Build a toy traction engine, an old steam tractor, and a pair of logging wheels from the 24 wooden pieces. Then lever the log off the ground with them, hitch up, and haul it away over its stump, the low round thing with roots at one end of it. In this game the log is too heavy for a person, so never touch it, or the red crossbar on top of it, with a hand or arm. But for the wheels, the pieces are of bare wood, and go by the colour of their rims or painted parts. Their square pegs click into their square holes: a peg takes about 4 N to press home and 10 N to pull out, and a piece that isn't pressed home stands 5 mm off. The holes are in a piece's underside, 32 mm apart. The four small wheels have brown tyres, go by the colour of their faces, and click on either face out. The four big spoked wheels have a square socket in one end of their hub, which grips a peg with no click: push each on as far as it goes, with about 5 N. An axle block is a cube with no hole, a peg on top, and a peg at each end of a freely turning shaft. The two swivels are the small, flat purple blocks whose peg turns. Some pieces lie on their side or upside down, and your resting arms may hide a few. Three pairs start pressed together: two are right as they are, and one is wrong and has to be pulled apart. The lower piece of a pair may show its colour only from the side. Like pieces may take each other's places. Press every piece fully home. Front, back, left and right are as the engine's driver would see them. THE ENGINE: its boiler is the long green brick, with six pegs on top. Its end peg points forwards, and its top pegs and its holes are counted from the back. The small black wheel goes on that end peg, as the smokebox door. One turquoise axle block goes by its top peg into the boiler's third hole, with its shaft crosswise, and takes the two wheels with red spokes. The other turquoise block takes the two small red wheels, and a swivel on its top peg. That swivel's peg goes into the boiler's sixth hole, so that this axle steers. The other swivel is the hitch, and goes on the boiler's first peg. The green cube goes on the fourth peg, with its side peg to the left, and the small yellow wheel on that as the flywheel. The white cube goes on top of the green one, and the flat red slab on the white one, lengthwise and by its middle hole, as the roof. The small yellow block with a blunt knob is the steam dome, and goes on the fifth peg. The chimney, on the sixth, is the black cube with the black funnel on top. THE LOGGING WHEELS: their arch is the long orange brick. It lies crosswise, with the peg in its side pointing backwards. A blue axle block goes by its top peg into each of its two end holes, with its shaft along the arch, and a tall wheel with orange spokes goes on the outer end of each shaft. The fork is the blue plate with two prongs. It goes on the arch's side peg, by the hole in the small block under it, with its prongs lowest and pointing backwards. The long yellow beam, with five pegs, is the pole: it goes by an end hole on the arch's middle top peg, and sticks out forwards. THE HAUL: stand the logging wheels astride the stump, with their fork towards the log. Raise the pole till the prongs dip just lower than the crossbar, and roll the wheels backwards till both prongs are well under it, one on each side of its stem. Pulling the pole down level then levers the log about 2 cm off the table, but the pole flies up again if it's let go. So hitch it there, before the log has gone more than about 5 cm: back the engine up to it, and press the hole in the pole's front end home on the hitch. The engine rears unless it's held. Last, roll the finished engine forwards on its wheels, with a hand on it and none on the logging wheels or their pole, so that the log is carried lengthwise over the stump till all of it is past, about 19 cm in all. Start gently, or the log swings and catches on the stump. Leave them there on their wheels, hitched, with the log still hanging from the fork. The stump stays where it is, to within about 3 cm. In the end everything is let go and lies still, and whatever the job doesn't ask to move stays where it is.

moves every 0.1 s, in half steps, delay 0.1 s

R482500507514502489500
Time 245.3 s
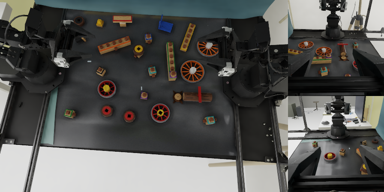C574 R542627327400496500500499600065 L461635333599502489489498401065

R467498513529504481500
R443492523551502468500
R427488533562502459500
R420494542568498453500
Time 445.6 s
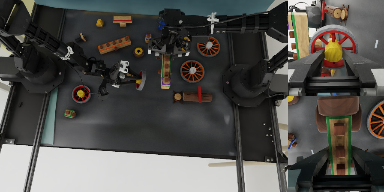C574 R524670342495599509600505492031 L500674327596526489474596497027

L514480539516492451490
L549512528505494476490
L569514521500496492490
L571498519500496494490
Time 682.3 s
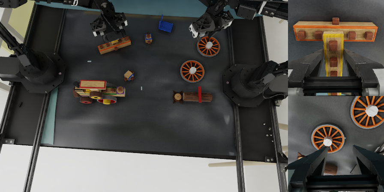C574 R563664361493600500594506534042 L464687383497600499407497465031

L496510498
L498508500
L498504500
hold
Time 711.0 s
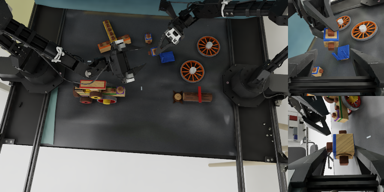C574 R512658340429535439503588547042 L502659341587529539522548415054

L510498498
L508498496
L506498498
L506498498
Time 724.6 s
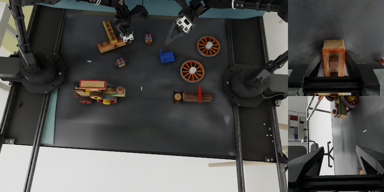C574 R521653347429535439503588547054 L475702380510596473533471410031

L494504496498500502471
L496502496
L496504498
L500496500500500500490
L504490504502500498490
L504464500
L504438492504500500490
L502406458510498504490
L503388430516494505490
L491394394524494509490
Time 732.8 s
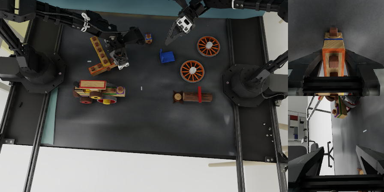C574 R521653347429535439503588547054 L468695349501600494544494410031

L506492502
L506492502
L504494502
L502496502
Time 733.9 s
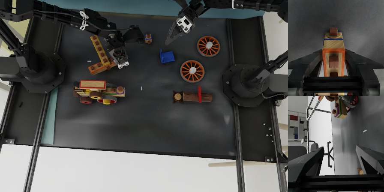C574 R521653347429535439503588547054 L468690350503600492542492410031

L411432562464500460490
L401474570470492449490
L412514558480486449490
L447550524489488468490
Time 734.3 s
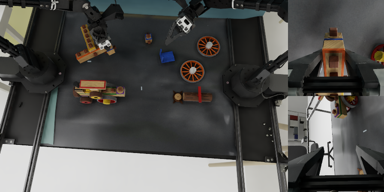C574 R521653347429535439503588547054 L454682361532592476533466412031

L472568503493492486490
L488554493494496498490
L491536488494498504490
L492522492494496506490
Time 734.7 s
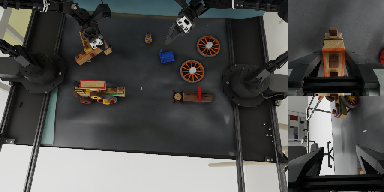C574 R521653347429535439503588547054 L452688362540589476532462413031

L490520492494498506490
L490520492494498506490
L490520490494498506490
L492514494
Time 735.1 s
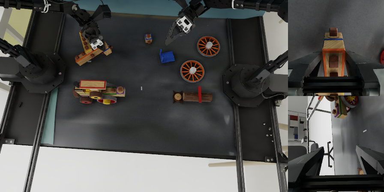C574 R521653347429535439503588547054 L451690362538589475533462414031

L496508496
L498504498
hold
hold
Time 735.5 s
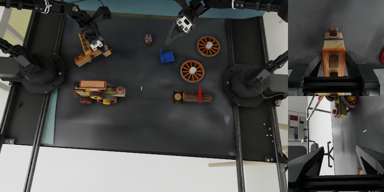C574 R521653347429535439503588547054 L451691361537589475534461414031

hold
L500514500
L498526498
L500526500
L500520500
L502510502
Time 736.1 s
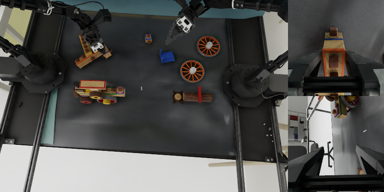C574 R521653347429535439503588547054 L451695361537589475535461415031

L504502502
L502498502502500498514
L502500502502500498513
L502500502502502498511
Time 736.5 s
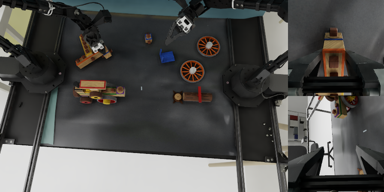C574 R521653347429535439503588547054 L451695361538589475535461415041

hold
hold
hold
hold
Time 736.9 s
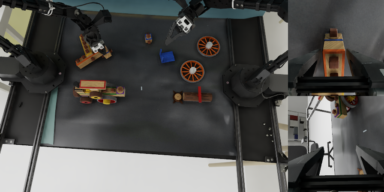C574 R521653347429535439503588547054 L451695361538589475534461414042

hold
hold
L494474504
L486450511498500498500
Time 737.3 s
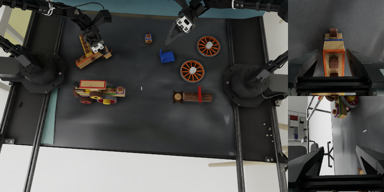C574 R521653347429535439503588547054 L450695361538589475534461414042

L477430517
L473422521
L442428511504498500513
L412438498504498502513
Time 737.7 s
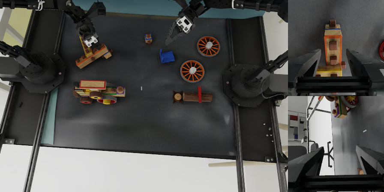C574 R521653347429535439503588547054 L444683363538589474533460414047

L385468471504498502507
L372494448
L399534436
L431562437
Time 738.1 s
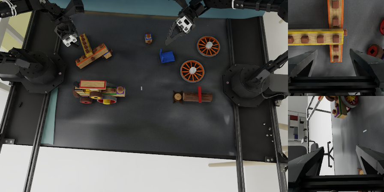C574 R521653347429535439503588547054 L424680357539589476534462414054

L472568451
L499562470
L507538484
L506520490
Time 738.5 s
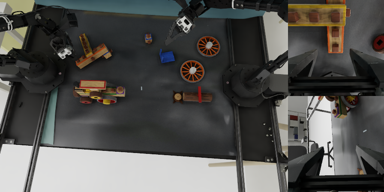C574 R521653348429535439503588547054 L421690351539589477535463414054

L502506494
L500504494
L500504494
L500504496
L500504496
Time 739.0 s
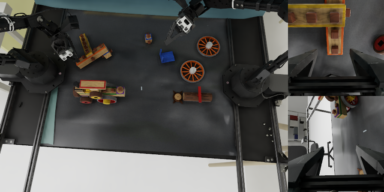C574 R521653348429535439503588547054 L421691350538589476535462414054

hold
hold
hold
hold
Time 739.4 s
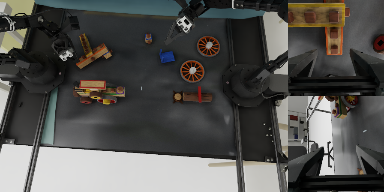C574 R521653348429535439503588547054 L421691350538589476535462414054

R511530514514508491500 L504518494
R521560527529516481500 L509536488
R544590550551524472500 L513544487
R561608567565528465500 L515542487
R578604585577528465500 L514532493
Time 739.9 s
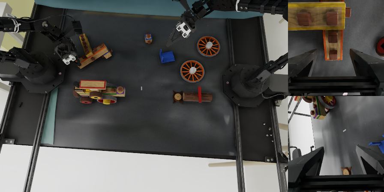C574 R527666355429558460522571566054 L423698348538589475534462414054

R590594594581526464500 L510524496
R598572600583522464500 L506516498
R605556601583520464500 L502508498
R584518596587512480500
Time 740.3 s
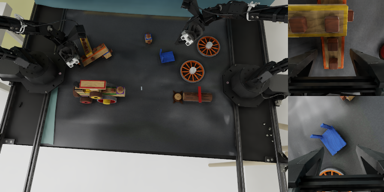C574 R543680373442581506544525586054 L425701347538589476535462414054

R562488587590502494500
R549462574592494500500 L500500498500500502460
R545448564592492500500 L500500500500500502460
R546434548592494500500 L500500500500500500460
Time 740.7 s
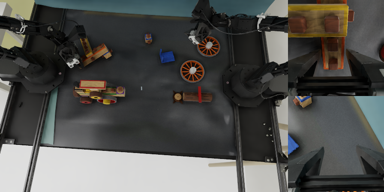C574 R552675388442566548543475587054 L425701347538589476534462414031

R550424536590496500500 L500500502500500500470
R524416503583486510500 L502498504500500500470
R499412474575472517500 L502498504500500500470
R486428459559470515500 L506472506502502498490
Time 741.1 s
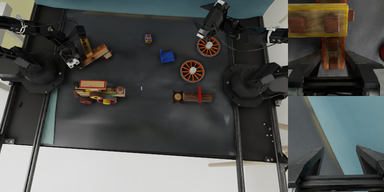C574 R557659392435531569540436566054 L425701347537589476534462414031

R486448455545472512500 L512446507502506496490
R493478470522484507500 L535422530510530498490
R495496484508492504500 L552414550520550499490
R500510494 L573424565526568499490
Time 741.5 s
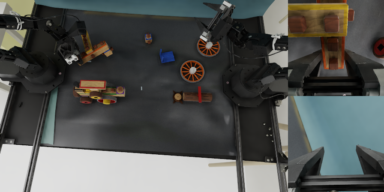C574 R555651387426513566537426556054 L428691351534590474522465409031

R500512496 L587438570528578499490
R500512498 L597454572528580499490
R500512498 L603462572528580497490
R500512500 L609470569526580497490
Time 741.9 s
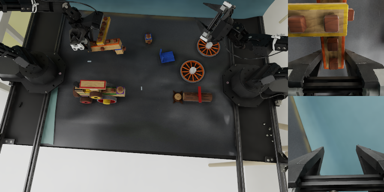C574 R555651386426513566537426556054 L443684365520595474475480405031

R500508500 L613474565526580499490
R500504500 L617482561526582501490
L621486557526582501490
L624492549526580499490
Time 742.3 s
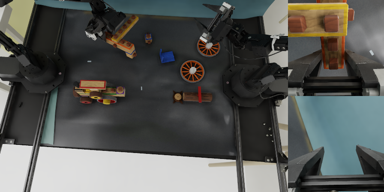C574 R555652386426514566537427557054 L463683377506598480431490429031

L624496545526580501490
L624500539524578501490
L620504533524576501490
L597500522520558501490
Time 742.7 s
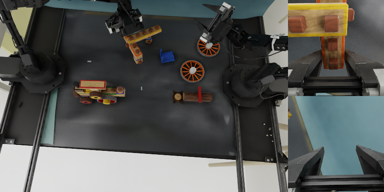C574 R555652386426514566537427557054 L485687385496600492405494470031

L575494515516544499490
L546484508510524498490
L526476507506510494490
L514472505504502494490
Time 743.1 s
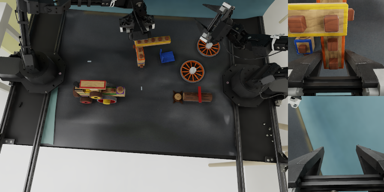C574 R555652386426514566537427557054 L494690386492600498401492488031

L512472505504500492490
L512470505504500492490
L512470503502500492490
L510472504502500494490
L506478502
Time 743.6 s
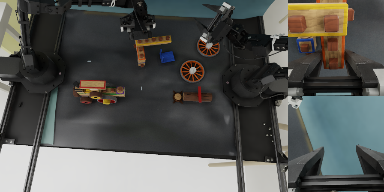C574 R555652386426514566537427557054 L495689387493600499401493488031

L504482502
L502486502
L502492500
hold
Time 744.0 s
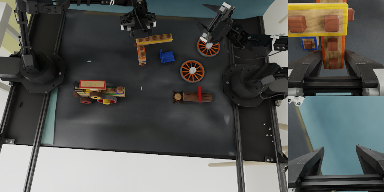C574 R555652386426514566537427557054 L495687387495600499401495488031

hold
hold
L524500505
L551498512
L563510511
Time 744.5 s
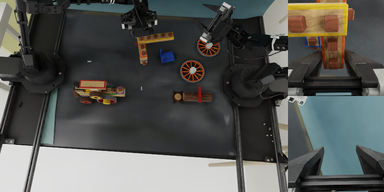C574 R555652386426514566537427557054 L499684388497600500401497488031

L562520509498502504490
L540528502
L518538497
L504542496
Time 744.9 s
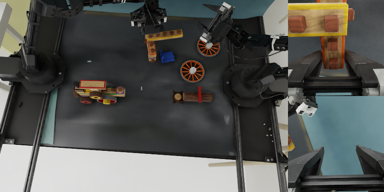C574 R555652386426514566537427557054 L507685390497600500401497489031

L504538496
L502532496
L498526494
L498522494
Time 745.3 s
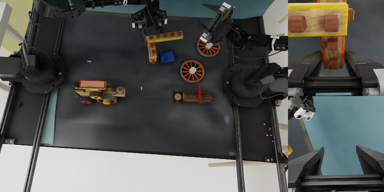C574 R555652386426514566537427557054 L508687390497600500401497489031

L498522494
L496522494
L498522494
L498518494
L498514496
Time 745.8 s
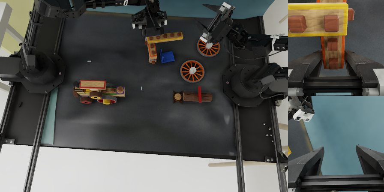C574 R555652386426514566537427557054 L508689390496600500401496489031

L498508498
L498504498
L496502498
L498502500
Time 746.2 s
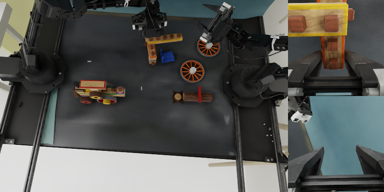C574 R555652386426514566537427557054 L507690390495600499401495489031

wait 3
L500500500
L502502498
L502504500
L502504500
L502506500
hold
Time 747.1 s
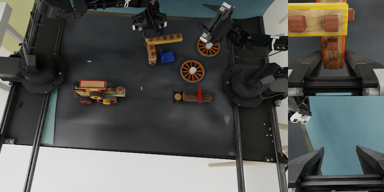C574 R555652386426514566537427557054 L507691390495600499401495489031

L500504500
L500506498
L500508500
L500508500
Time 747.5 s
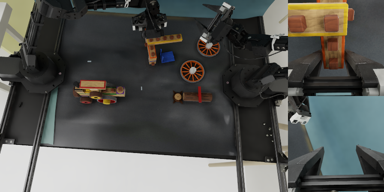C574 R555652386426514566537427557054 L508692390495600499401495489031

L500508500
L502510500
L500510500
L500508500
L500510498
L498510500
L498508500
L498508500
L498510500
L498510498
L498510498
L498508498
L498508498
L498510496
L498510498
L502488500502500498490
L504464502
L502476500
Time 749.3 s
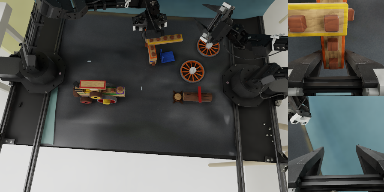C574 R555652386426514566537427557054 L508691390495600500401495488031

L500488498500500500490
L474480497
L446470492
L434466491
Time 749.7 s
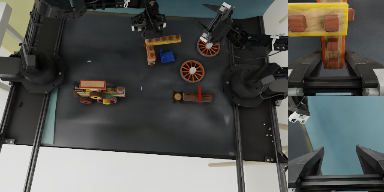C574 R555652386426514566537427557054 L503691388493600499401493489031

L436462497
L458472504
L480480511
L494482510
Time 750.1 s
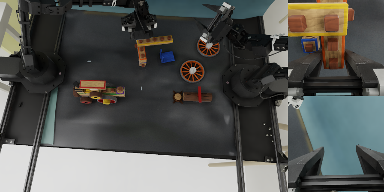C574 R555652386426514566537427557054 L496688386494600499401494489031

L496484510
L498482510
L496484510
L498486508
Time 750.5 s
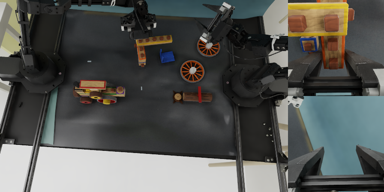C574 R555652386426514566537427557054 L495687387495600499401495489031

L498492506
hold
hold
hold
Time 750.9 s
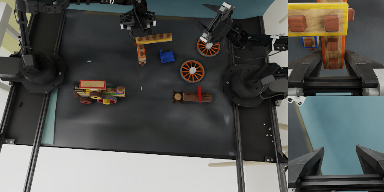C574 R555652386426514566537427557054 L495686388495600499401495489031

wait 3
L524500507
L551500512
L565504515
L567510511
L548520500
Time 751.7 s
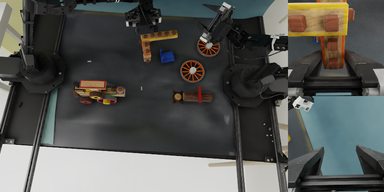C574 R555652386426514566537427557054 L504685391496600500401496488031

L528528491
L517532485
L515530481
L513524483
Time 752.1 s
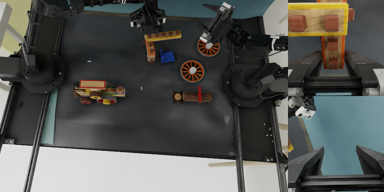C574 R555652386426514566537427557054 L506688391496600500401496488031

L509518488
L508516490
L507516488
L507516488
L507514488
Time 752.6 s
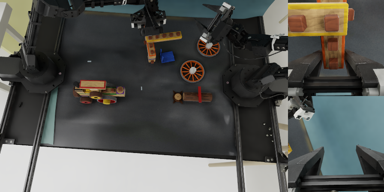C574 R555652386426514566537427557054 L506689391496600500401496488031

L506510492
L506502496
hold
hold
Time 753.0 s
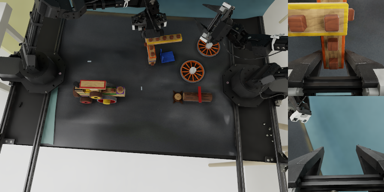C574 R555652386426514566537427557054 L507690389495600499401495489031

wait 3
L500502500
L500504500
L500504498
L500504498
L500506500
L498506500
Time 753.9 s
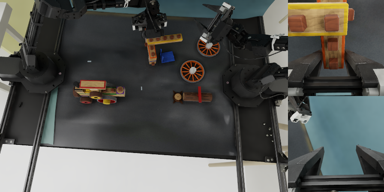C574 R555652386426514566537427557054 L508691390496600500401496488031

L498508498
L498506498
L498508498
L498510498
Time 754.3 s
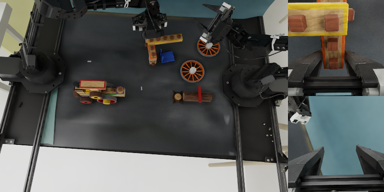C574 R555652386426514566537427557054 L508691390496600500401496488031

L496512498
L498510498
L496510498
L496510498
L496510500
L496510498
L496510498
L496510498
L494510498
L496510498
L496510498
L496508498
L496510498
L496510498
L494510498
L496508498
L494510498
L496510498
L496508498
L496510498
L496510498
L498488500500502500490
L502462500502502496490
L498474498500500500490
L496486498500500502490
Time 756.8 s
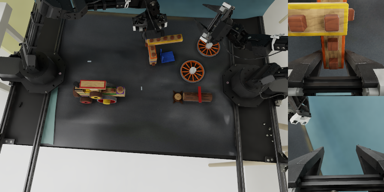C574 R555652386426514566537427557054 L508692390495600500401495488031

L472476495
L446468492
L432466491
L434464493
